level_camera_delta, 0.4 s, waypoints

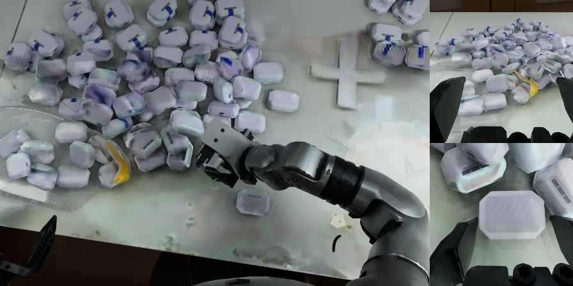R 5 713 192, -50 80 33, 54 -1 84, 66. L -266 551 61, 28 27 92, 96 -3 -28, 81. Camera 732, 0 96 29, 100 0 0

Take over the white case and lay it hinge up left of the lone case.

R499503497499500500499 L500500500
